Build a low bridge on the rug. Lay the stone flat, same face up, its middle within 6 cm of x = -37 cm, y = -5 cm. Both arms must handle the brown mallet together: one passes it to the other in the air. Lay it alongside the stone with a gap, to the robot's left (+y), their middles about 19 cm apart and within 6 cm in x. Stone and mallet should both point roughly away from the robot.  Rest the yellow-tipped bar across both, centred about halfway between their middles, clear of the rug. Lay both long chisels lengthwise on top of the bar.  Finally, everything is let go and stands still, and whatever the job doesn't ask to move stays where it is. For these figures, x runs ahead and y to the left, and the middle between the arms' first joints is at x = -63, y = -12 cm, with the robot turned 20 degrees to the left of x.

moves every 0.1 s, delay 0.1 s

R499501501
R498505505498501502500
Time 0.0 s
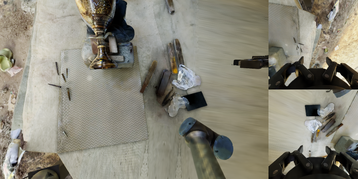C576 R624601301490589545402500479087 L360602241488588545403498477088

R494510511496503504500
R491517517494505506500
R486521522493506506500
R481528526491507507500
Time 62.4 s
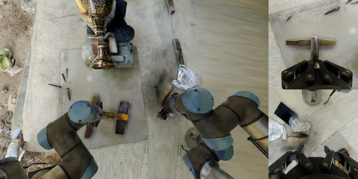C576 R558659256500600500439500420080 L471680247504600499514500599009

L500501500500500500513
L500501500500500500506
hold
hold
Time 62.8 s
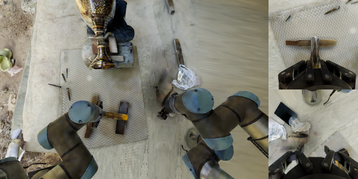C576 R558659256500600500439500420080 L471680247504600499515500599022

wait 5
L500494500
L500488500
L500482500
L501485500
L501485500500500500523
L501484501500500500523
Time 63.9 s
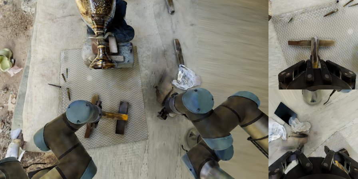C576 R558659256500600500439500420080 L471676247504600499514500599022

L501481501500500500523
L501486501500500500512
L501493500
L501498500
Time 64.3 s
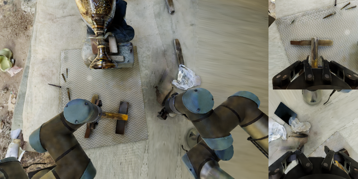C576 R558659256500600500439500420080 L471671247503600499514501599045

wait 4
L497499504
L490502513500501499500
L478505527499501499500
L465509539498502498500
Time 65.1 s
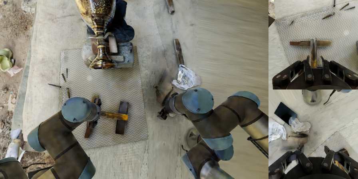C576 R558659256500600500439500420080 L469671250504600499515501599045

L453512549497502498500
L441515555497503497500
L430517558498503496500
L420518556498504495500
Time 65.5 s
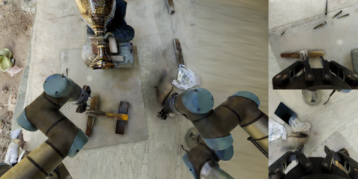C576 R558659256500600500439500420080 L452675267507600495518503598045

L413520552499504494500
L410521545499504494500
L411520537500503494500
L417518529501502495500
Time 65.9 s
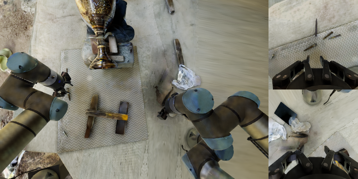C576 R558659256500600500439500420080 L421682285514599494523503597045

L427516521501502496500
L443513513501501497500
L464508507
L484504503
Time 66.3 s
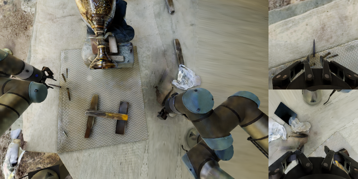C576 R558659256500600500439500420080 L397688292519598494526501597045

L495502501
hold
hold
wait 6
L499506500500500500478
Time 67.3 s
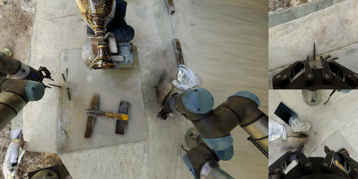C576 R558659256500600500439500420080 L394688293519598495525500597045

L499512500500501500478
L498516500500501500478
L499513501500500500492
L499513501
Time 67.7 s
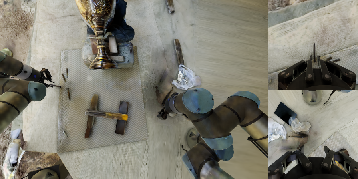C576 R558659256500600500439500420080 L393692293519598494526500596023

L499514500
L499517500
L499513500
L500510500
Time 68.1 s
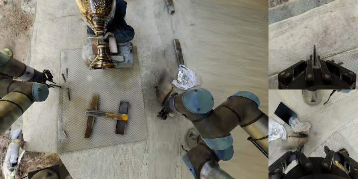C576 R558659256500600500439500420080 L393698293519598495526500597023

L500507500
L500507500
L500505500
L500503500500500500477
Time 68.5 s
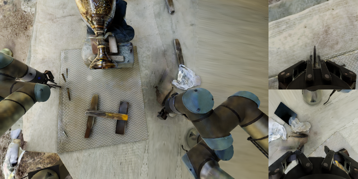C576 R558659256500600500439500420080 L393700293519598495526500597023

L500501500500500500477
L500500500500500500477
L500500500500500500491
L500500500500500500492
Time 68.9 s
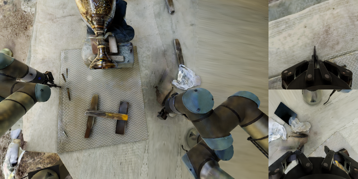C576 R558659256500600500439500420080 L393701293519598494526501597008

L500500500500500500492
L500500500500500500492
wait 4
L500494500501500500492
L500488500
L500482499
L500482499501500500492
L500481499507500499492
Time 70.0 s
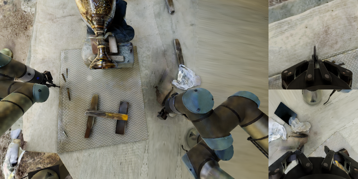C576 R558659256500600500439500420080 L393697292519598495526500597008

L500482499512500498492
L500486498512500498492
L500486498512500498492
L500486497512500499492
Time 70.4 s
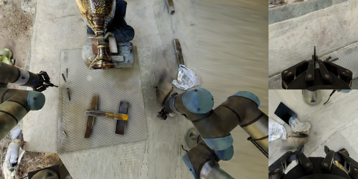C576 R558659256500600500439500420080 L393692292521598507526488596008

L500486496512500499492
L500486497512500499492
L501485497513500498492
L501487497511500498492
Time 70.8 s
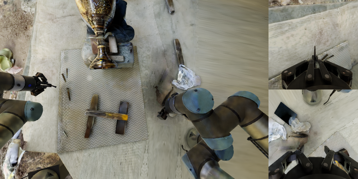C576 R558659256500600500439500420080 L393687290522595522525473593008

L501493499505500499492
L500497500
hold
hold
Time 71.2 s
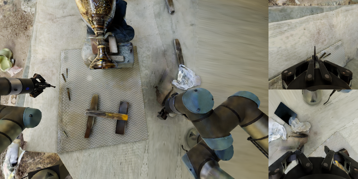C576 R558659256500600500439500420080 L393685290523593528525467591008

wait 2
L505499501
L520499501498500500492
L543498500495499499492
L566496497492499499492
L584494492490498500492
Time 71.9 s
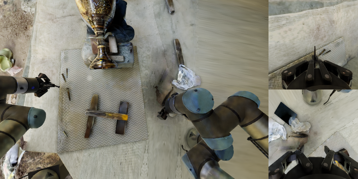C576 R558659256500600500439500420080 L402684290524594524524470592008

L598493484489498501492
L607491475489497503492
L610490464489496504492
L609488454490496506492
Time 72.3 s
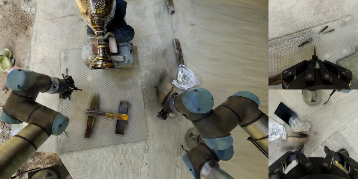C576 R558659256500600500439500420080 L437682283521597512521483596008

L604488445491496507492
L595487440493497508492
L583487438494497508492
L570488439496497507492
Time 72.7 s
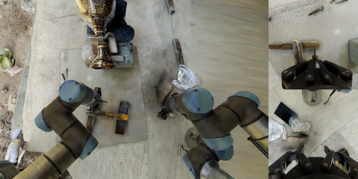C576 R558659256500600500439500420080 L474677264512599502517496598008

L555489446498497506492
L540491457499498505492
L524494473500499503492
L511497488
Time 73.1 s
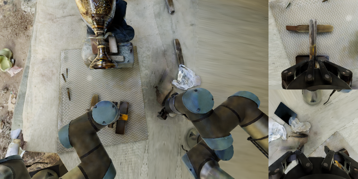C576 R558659256500600500439500420080 L493674245504600499514500599008

L503500497
hold
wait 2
L500507499
L501513500
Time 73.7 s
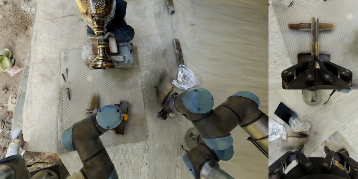C576 R558659256500600500439500420080 L494673244504600500514500599008

L501517500
L501512500
L500510499
L500508499
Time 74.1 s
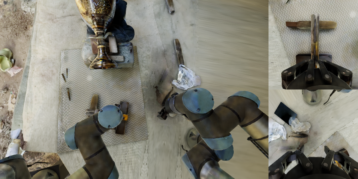C576 R558659256500600500439500420080 L495678244504600500514500599008

L500508500
L500506500
L500504500500501500514
L499502499500501500514
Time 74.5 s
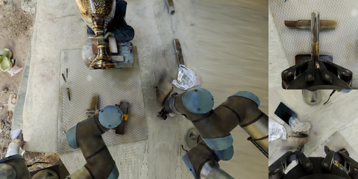C576 R558659256500600500439500420080 L495680244504600500514500599008

L500501500500501500514
L500501500500500500507
L500500500
hold
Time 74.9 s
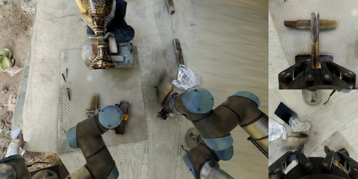C576 R558659256500600500439500420080 L495680244504600500515500599022

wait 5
L500494500
L500488500
L501483500
L501486500
L501486500500500500540
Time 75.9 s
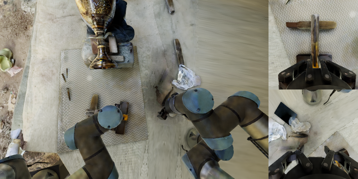C576 R558659256500600500439500420080 L495677244504600500515500599022

L501485500500500500540
L501482501500500500540
L501487501500500500537
L501493500500500500525
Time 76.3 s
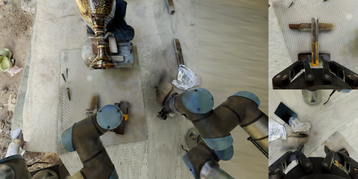C576 R558659256500600500439500420080 L495671243504600500515500599051

L501498500500500500513
hold
hold
hold
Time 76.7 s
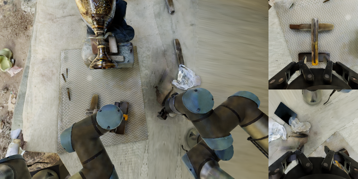C576 R558659256500600500439500420080 L495670243504600499515500599070

L493495501500498500500
L472484501500490500500
L441470500500480501500
L413460496499471501500
L396458488499466502500
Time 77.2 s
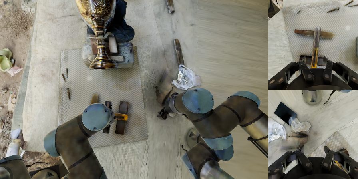C576 R558659256500600500439500420080 L482663243503600500499500600070

L390462480499463502500
L393470472500463502500
L405479469500467501500
L425487471500473501500
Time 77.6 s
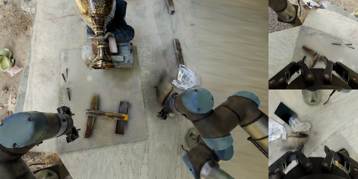C576 R558659256500600500439500420080 L444650236501600500456500590070

L453494480500483501500
L479498491500492501500
L494501497
hold
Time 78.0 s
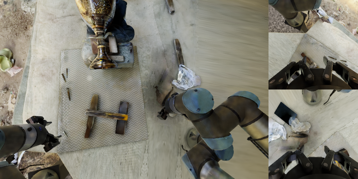C576 R558659256500600500439500420080 L428648229500600500439500579070

hold
hold
hold
hold
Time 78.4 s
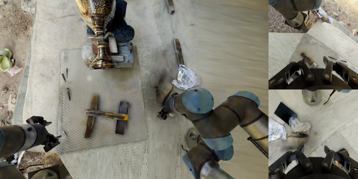C576 R558659256500600500439500420080 L428648229500600500439500579070

hold
hold
hold
hold
